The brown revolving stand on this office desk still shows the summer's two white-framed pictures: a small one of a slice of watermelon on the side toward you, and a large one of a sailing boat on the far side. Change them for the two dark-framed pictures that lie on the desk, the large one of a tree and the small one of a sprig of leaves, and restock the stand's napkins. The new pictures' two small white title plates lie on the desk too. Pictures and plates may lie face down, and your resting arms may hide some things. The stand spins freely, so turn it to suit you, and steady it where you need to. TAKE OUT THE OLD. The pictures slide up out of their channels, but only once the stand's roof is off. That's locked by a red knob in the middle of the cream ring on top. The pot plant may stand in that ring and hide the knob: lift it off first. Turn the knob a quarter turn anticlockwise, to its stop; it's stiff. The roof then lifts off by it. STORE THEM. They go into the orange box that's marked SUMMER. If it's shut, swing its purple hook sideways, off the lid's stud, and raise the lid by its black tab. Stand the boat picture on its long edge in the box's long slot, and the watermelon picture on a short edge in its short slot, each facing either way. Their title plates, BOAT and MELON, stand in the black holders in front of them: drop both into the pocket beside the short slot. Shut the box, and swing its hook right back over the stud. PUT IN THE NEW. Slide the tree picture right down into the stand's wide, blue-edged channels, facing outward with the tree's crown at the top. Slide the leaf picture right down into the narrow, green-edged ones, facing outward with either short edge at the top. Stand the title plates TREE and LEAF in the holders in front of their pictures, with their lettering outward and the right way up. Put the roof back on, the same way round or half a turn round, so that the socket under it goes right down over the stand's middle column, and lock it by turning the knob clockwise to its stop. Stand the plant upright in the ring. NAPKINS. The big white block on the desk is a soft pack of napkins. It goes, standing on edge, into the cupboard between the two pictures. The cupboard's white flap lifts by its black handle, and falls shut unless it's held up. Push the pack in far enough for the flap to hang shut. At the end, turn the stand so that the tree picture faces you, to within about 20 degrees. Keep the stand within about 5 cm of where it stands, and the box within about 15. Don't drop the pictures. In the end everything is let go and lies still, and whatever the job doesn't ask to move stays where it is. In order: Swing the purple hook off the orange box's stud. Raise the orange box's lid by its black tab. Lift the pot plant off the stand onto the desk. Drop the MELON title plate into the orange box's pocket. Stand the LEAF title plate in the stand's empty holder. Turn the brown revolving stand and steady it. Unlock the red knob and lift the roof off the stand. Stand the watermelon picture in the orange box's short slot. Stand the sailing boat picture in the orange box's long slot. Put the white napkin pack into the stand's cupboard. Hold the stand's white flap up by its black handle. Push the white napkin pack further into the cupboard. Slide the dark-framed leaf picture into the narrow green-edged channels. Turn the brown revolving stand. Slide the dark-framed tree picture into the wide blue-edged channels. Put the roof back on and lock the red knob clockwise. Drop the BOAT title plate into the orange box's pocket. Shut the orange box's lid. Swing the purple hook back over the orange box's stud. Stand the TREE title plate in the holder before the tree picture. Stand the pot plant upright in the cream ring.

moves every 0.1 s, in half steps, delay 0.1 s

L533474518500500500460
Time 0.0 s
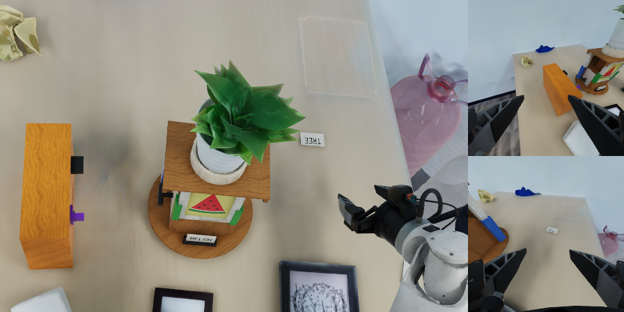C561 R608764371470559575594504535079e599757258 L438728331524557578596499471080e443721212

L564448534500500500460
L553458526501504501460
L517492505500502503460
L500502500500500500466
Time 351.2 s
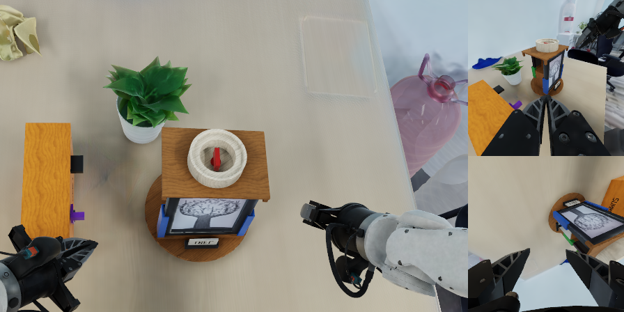C561 R580742351476582552406466510066e633632279 L485740329566550556564500423000e434649240

R574406536509510520500
R576406534509512520500
R574408533509512520500
R546438525507506513500
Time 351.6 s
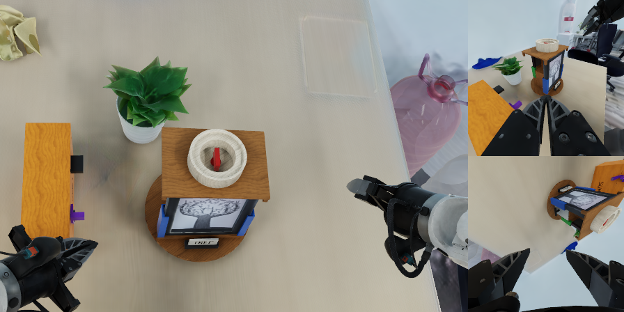C561 R595727356468577555413453515066e640632260 L485740329566550556564500423000e434649240

R517470514506502503500e495496485
R500494503e493494499
hold
hold
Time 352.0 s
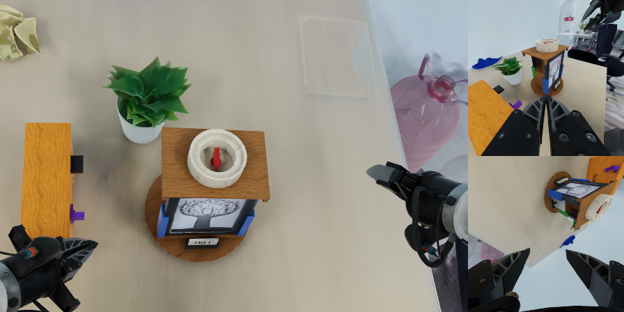C561 R601719359466574558416449516066e641632255 L485740329566550556564500423000e434649240

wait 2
L506476534500500500526
L512452568500500500526
L520436586501500499518
L521436585
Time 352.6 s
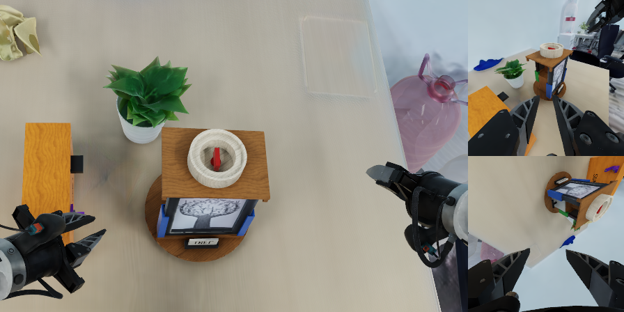C561 R601719359466574558416449516066e641632255 L487734338566551556565500424025e432651242

L521436585
L521436585
L521438585
L521440585
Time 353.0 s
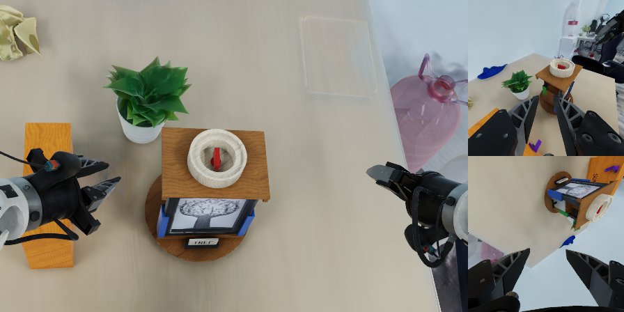C561 R601719359466574558416449516066e641632255 L490721355566550556565499424026e430655249

L514468549
L505494515
L500504500
hold
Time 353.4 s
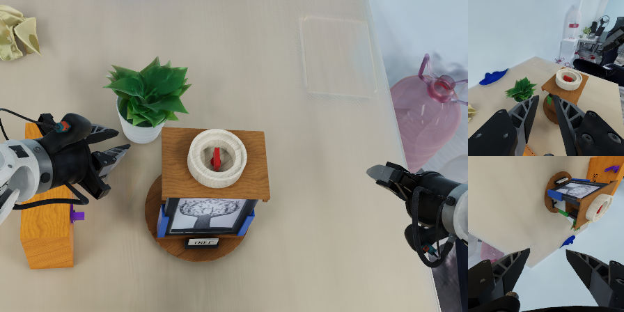C561 R601719359466574558416449516066e641632255 L493716363566550556565500424026e432653256

hold
L493508504499500501500e503496506
L475526520494496506500e513486524
L455550540492490511500e528474552
L444574558490488516500e542470580
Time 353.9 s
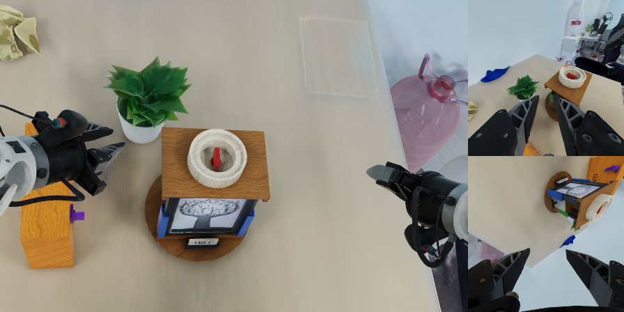C561 R601719359466574558416449516066e641632255 L489719366564553556566500425026e435651261

L440592570489490520500e557476605
L452604579491494524500e573492623
L479610582492500526500e584512634
L514614580496508524500e591536633
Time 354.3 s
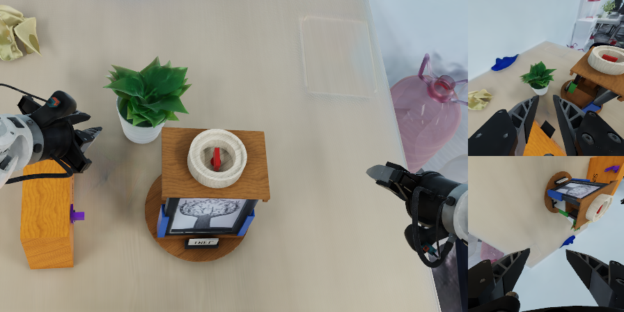C561 R601719359466574558416449516066e641632255 L480735382552564557570505429026e447648281

L548614574499514518500e595556623
L575608561500518514500e592568603
L588596544502520510500e582570579
L584576528501516504500e565560554
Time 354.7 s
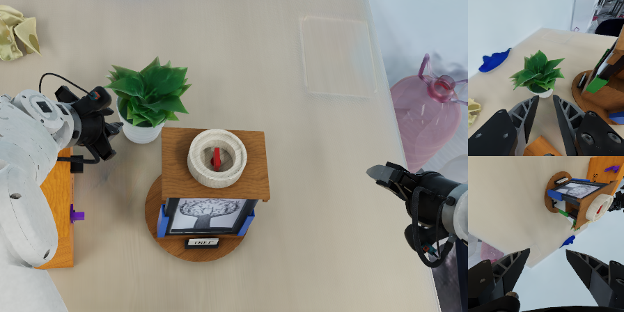C561 R601719359466574558416449516066e641632255 L491756396550569552562514423026e464657303

L554548513501510501500e540540530
L521520504e516516512
L501504501
hold
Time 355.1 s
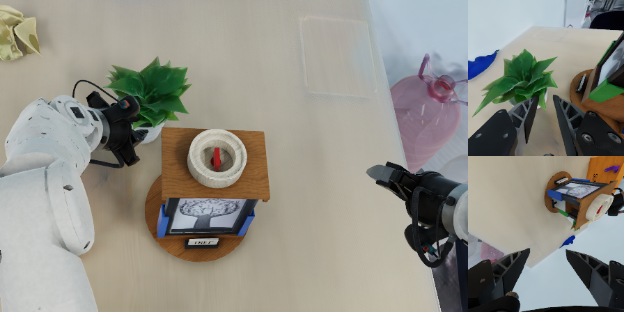C561 R601719359466574558416449516066e641632255 L500764399552570549557515419026e472664310

hold
hold
L504508507
L512516514
L517522514
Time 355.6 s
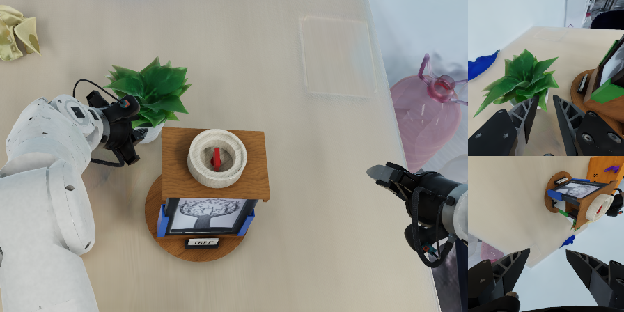C561 R601719359466574558416449516066e641632255 L501765400552570550557515419026e473665310

L517522514
L516522512
L514520511
L511518508
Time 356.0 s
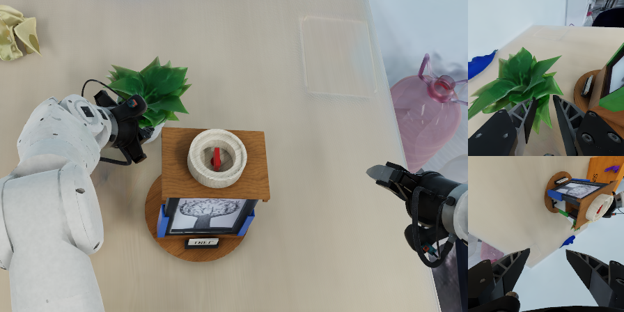C561 R601719359466574558416449516066e641632255 L504768403552569550557516419026e475670312

L510516507
L511514505
L511512505
L509512506
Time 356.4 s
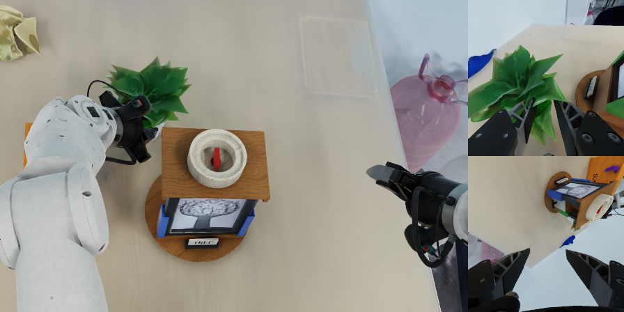C561 R601719359466574558416449516066e641632255 L506771405552569550557516419026e476674313

L507512504
L507512504
L507510504
L507510504
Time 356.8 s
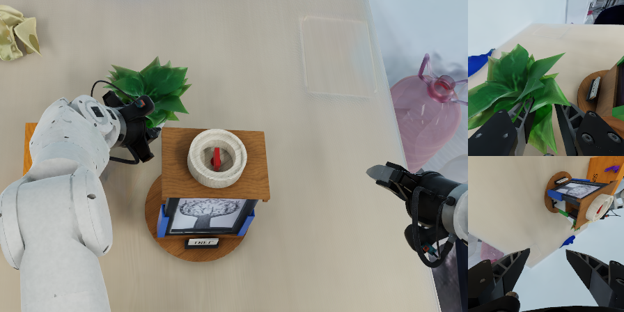C561 R601719359466574558416449516066e641632255 L507773406552569550557516419026e477676314

L506508503
L507508501
L506508503
L506508503
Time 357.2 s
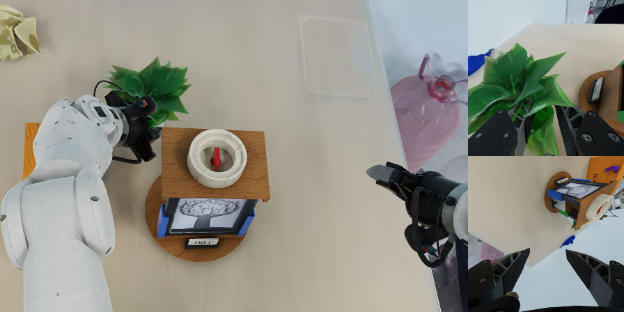C561 R601719359466574558416449516066e641632255 L508774407552569550557516419026e478678314

L506510503
L507510501e516508504
L507508501e516508504
L504510501
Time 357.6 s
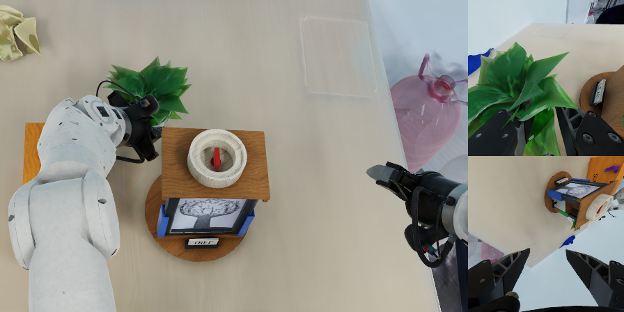C561 R601719359466574558416449516066e641632255 L509775408552569550557515419026e480680315

L504510501
L503508500
L503506497
L501504496
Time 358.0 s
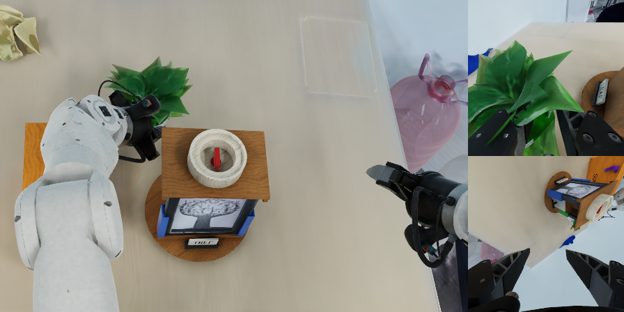C561 R601719359466574558416449516066e641632255 L509776409552569550557516419026e481681315

L501504496
L503504497
L503504497
L503502497
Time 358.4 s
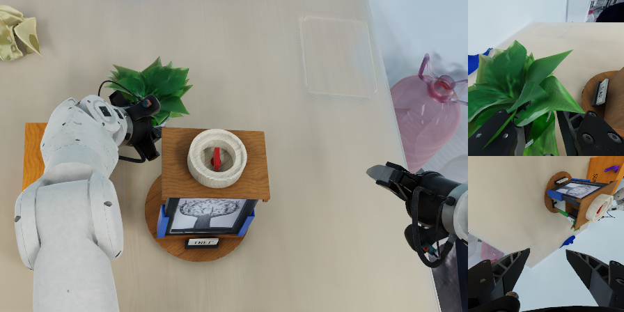C561 R601719359466574558416449516066e641632255 L510776409552569550557516419026e481681315

hold
hold
L500500500500500500474
L500500500500500500474
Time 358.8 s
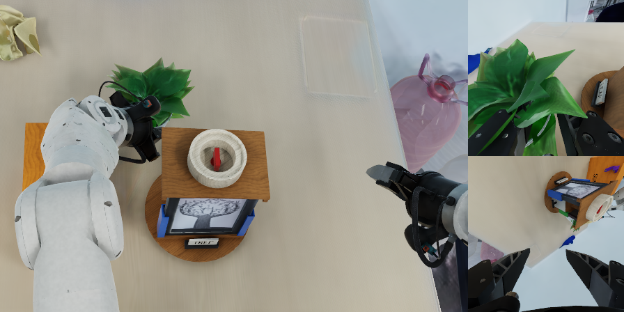C561 R601719359466574558416449516066e641632255 L510777409552569550557515419023e481681315

L499502499500500500481
L499502499500500500481
L499502499500500500481
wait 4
L499502499500500500514
L499502499500500500512
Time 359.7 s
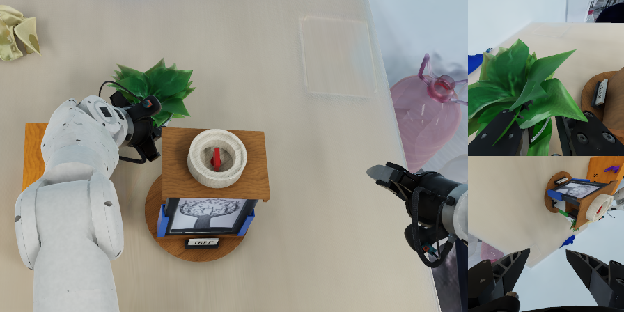C561 R601719359466574558416449516066e641632255 L510777409552569550557515419020e481681315

L499500501500500500509
L499496504
L499496504
L499496501
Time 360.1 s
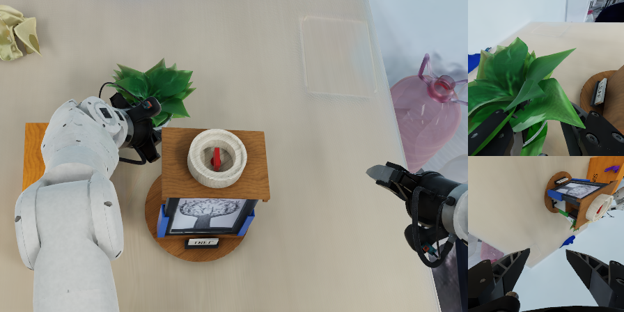C561 R601719359466574558416449516066e641632255 L510777408552569549557515419030e481682315

hold
hold
hold
hold
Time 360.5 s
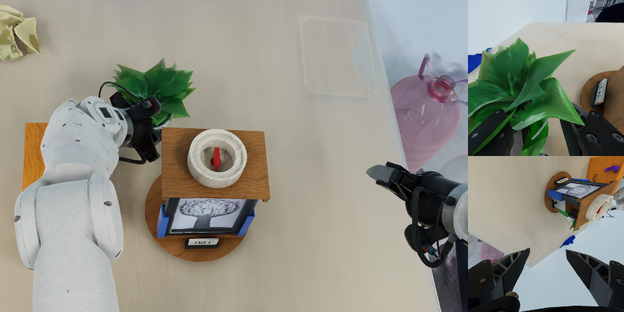C561 R601719359466574558416449516066e641632255 L510777408552569550557515419030e481681315

hold
L481474482
L461450465
L448434458499498499500
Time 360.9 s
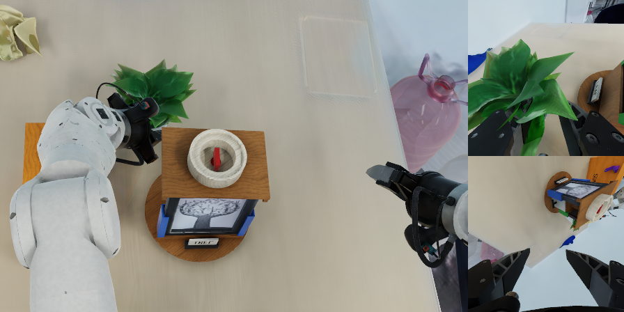C561 R601719359466574558416449516066e641632255 L509775407552569550557515419030e480679315

L451430458499496499500
L464452477496482496500
L476474496491470494500
L486490503490466493500
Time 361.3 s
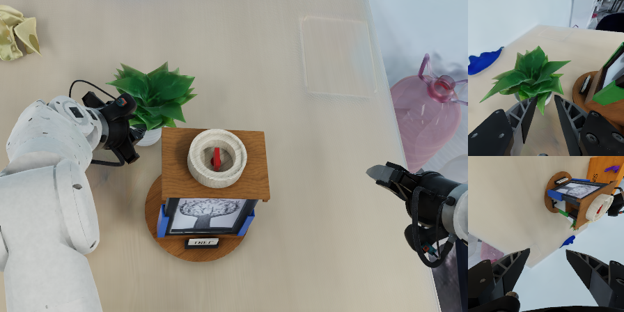C561 R601719359466574558416449516066e641632255 L498764400548570552564512424030e474663310

L490492510491466492500
L493496510490468493500
L493496510490468493500
L493494510491466492500
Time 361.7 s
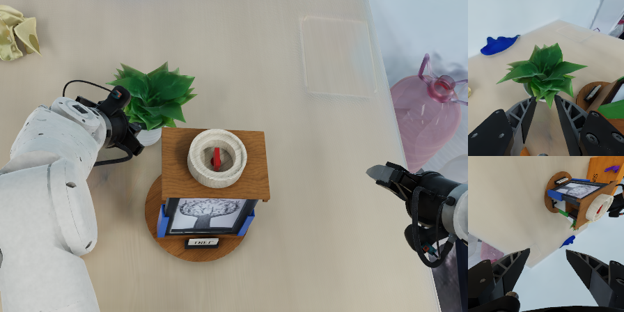C561 R601719359466574558416449516066e641632255 L495763402538572558582504443030e473660308

L494496509491468492500
L497496506494482494500
L497496506496484496500
L493498507494476494500
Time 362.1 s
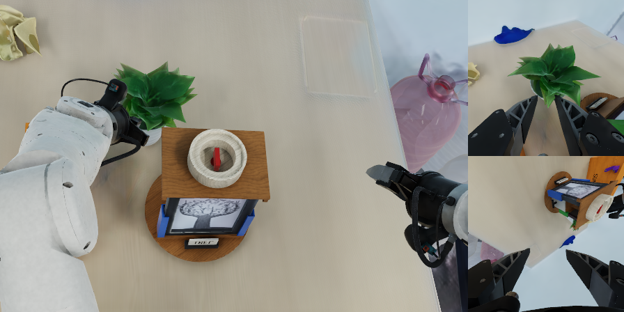C561 R601719359466574558416449516066e641632255 L493763403529574561591497459030e473659308

L497496506494478494500
L497496506494482494500
L496496507494482494500
L497496509496482496500
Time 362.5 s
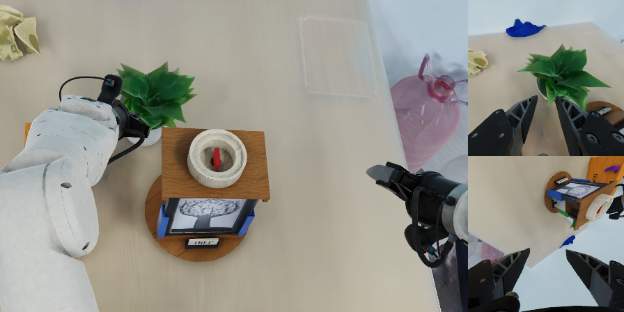C561 R601719359466574558416449516066e641632255 L491763404522576561596493475030e473659308

L499498507496486496500
L500500506496486496500
L499498507496482496500
L500498506496482496500
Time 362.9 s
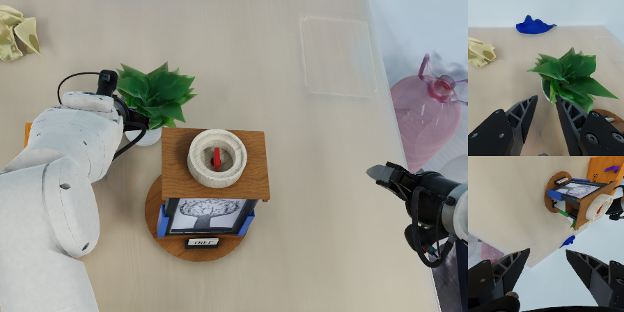C561 R601719359466574558416449516066e641632255 L489762405516578561599489487030e473659308

L502498507496486496500
L500498506494486497500e482514499
L499498507494482497500e477516498
L500498508496480493500
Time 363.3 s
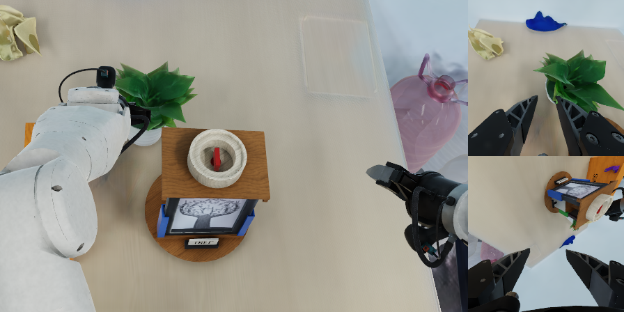C561 R601719359466574558416449516066e641632255 L488762406511580560599488498030e473660308

L502498507496484493500
L501498504499492496500
L503498503e489508497
Le489506497
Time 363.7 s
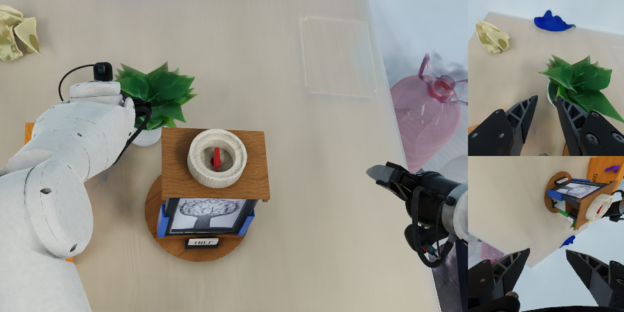C561 R601719359466574558416449516066e641632255 L487762407507581559598485509030e471662308

L504502499
L506500500
L506500500
L504500499
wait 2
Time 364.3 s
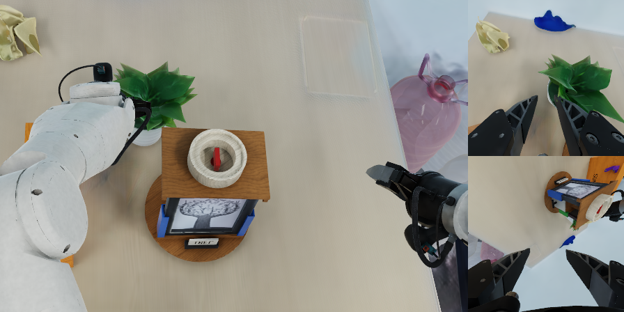C561 R601719359466574558416449516066e641632255 L487762407507581558598485509030e470662308

hold
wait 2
L500506508500514500500
L499510516500526500500
L492518517500528503500
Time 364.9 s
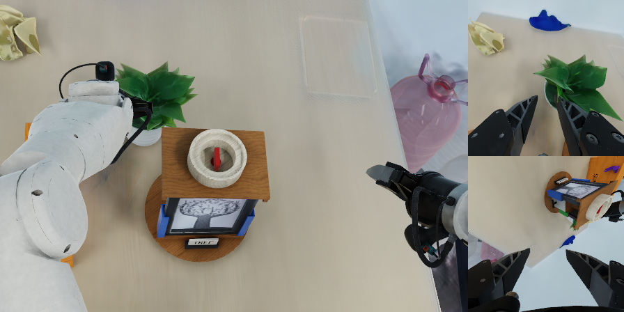C561 R601719359466574558416449516066e641632255 L488762408512581558599484502030e470664308

L492518517500528503500
L496522516499518501500
L497524517499508501500
L504526513
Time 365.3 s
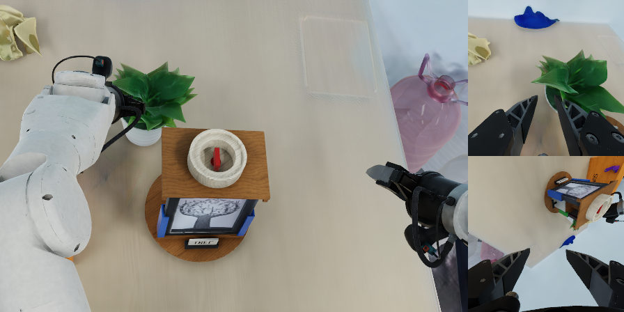C561 R601719359466574558416449516066e641632255 L488766412521581556598485486030e471670311

L503524511500504500500
L503522511
L502518510499502501500
L503514506
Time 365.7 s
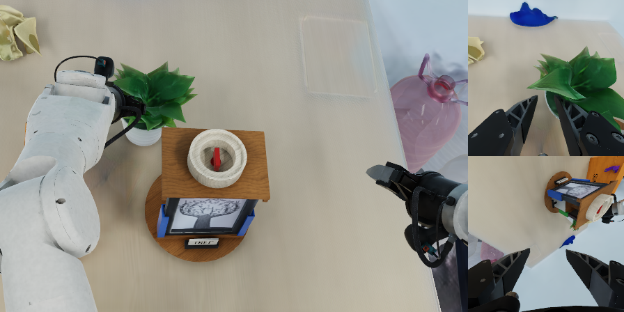C561 R601719359466574558416449516066e641632255 L488770414522581555597484484030e473675312

L503512506
L503514506
L504514507e520514508
L503512506e521512507
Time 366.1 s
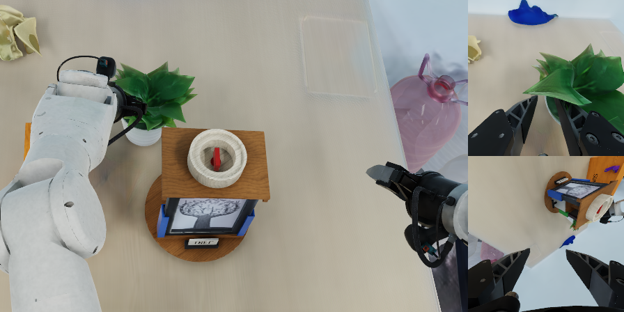C561 R601719359466574558416449516066e641632255 L489772415522581555597485484030e474678313

L500510506
L499510504
L501510504
L501510504
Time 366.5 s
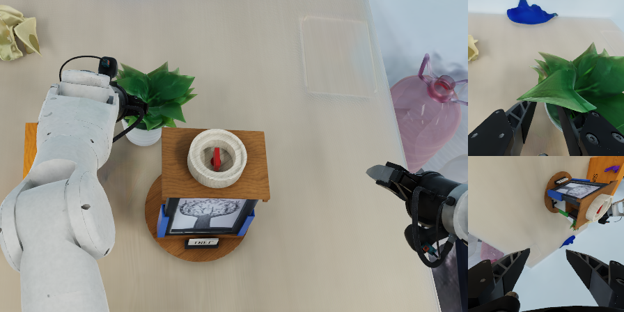C561 R601719359466574558416449516066e641632255 L490774417522581555597485484030e478681314

L503510503
L503510503
L503510503
L504510504
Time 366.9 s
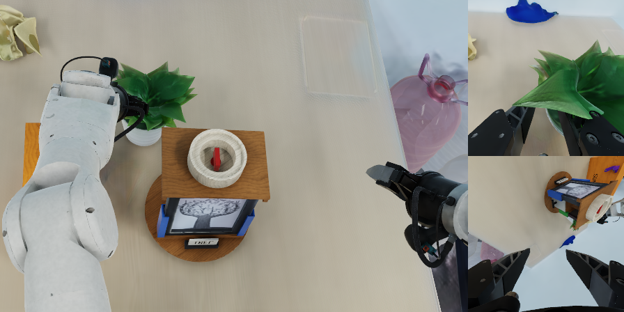C561 R601719359466574558416449516066e641632255 L490775418522581555597485484030e478683315

L504510504
L504508504
L503508503
L501506501
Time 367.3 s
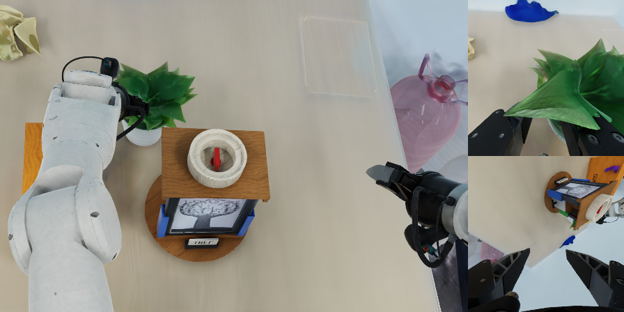C561 R601719359466574558416449516066e641632255 L490777419522581555598485484030e480686315

L503504500
hold
hold
hold
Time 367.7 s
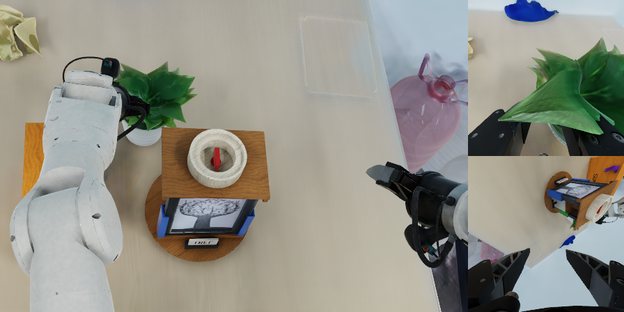C561 R601719359466574558416449516066e641632255 L490777419522581555597485484030e480687315

hold
L500500500500502500470
L500500500500502500470
L497502500501500501484
hold
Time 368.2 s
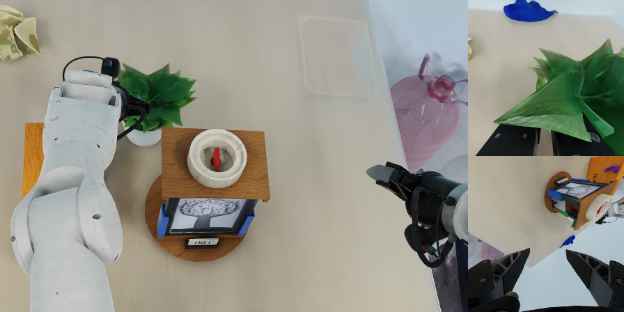C561 R601719359466574558416449516066e641632255 L491777419522581555597485483005e480687315

hold
hold
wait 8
L500484497
L500468497
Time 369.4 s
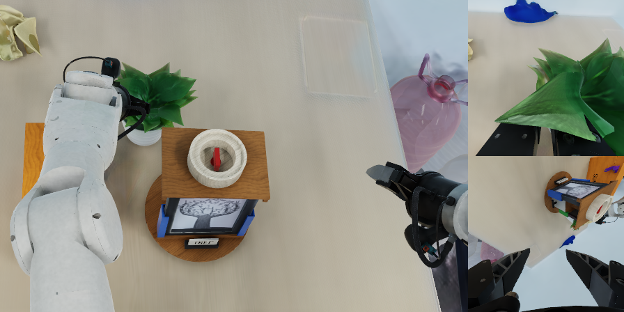C561 R601719359466574558416449516066e641632255 L491777419522580555597485483005e480687315

L497452503
L496444507
L497464506
L497482506
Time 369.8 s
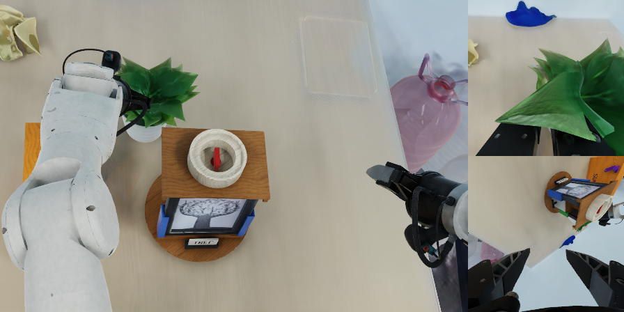C561 R601719359466574558416449516066e641632255 L491770418522581555597485483005e479680315

L497494503
L497494503
L499494504
L499494504
L499494504
L500496503
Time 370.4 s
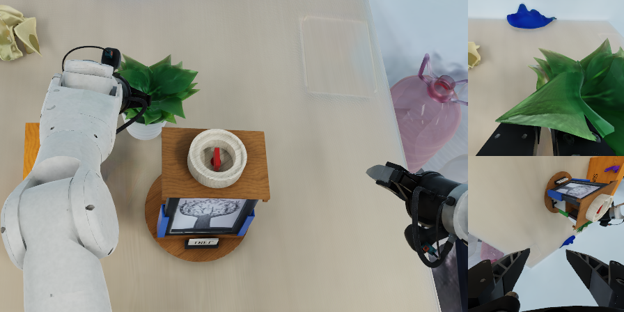C561 R601719359466574558416449516066e641632255 L491769419522581555597485483005e478679314

hold
hold
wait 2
L503490500e499492499
L510460498501506499497e494470494
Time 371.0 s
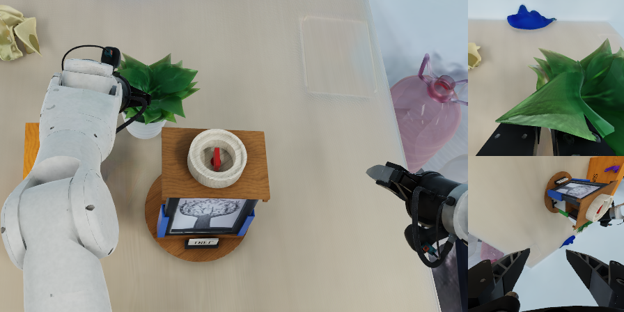C561 R601719359466574558416449516066e641632255 L491768419522581555597485483005e478678314

L520420497504510496497e487440487
L531382491507514493497e481412476
L542354479510520493497e477394464
L553340465511524491497e477386449
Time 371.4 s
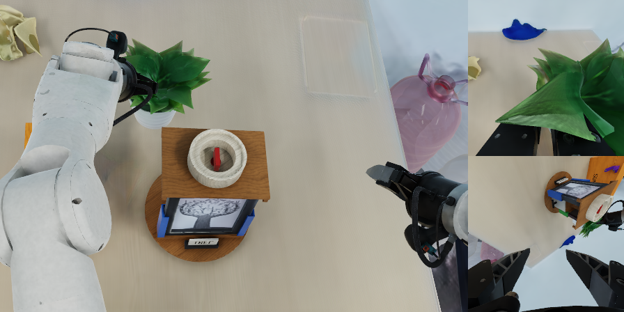C561 R601719359466574558416449516066e641632255 L494755418528579555596483477005e476669312

L561336451514526491497e476386438
L567342437514526494497e478394428
L565356427513526496497e479408424
L562382427510524496497e485426430
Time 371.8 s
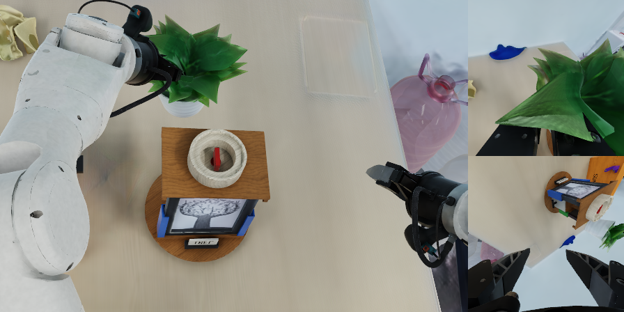C561 R601719359466574558416449516066e641632255 L508720406543572555588481456005e471645299

L547412437508520497497e489446442
L529448458507512498497e492468462
L510480484e495488485
L501498496
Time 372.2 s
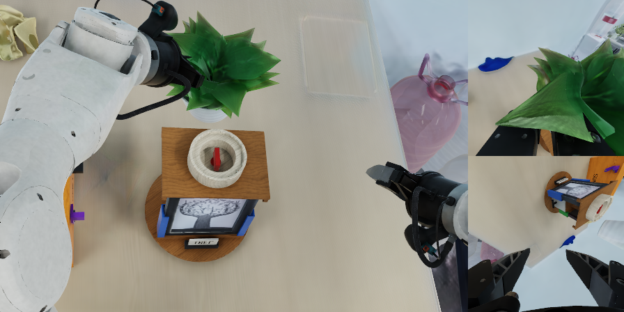C561 R601719359466574558416449516066e641632255 L516705396551568553582481446005e469635289

hold
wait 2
L523506467493514510497e513490496
L561514403479538524497e537472485
L569512388476542527497e544468481
